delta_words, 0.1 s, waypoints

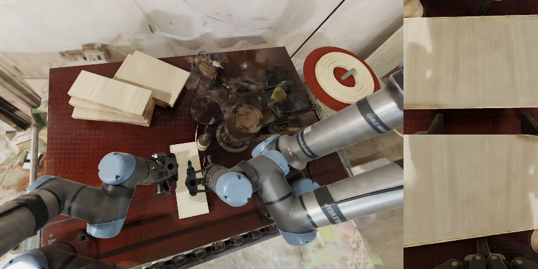R 102 724 117, -9 95 30, -17 -31 94, 0. L -37 738 96, 37 93 7, 17 0 -98, 88. Camera 748, 11 93 34, 99 -12 0

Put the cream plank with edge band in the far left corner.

R left 11 near 3 tipaway 0 close 1 L right 9 down 2 tipaway 0
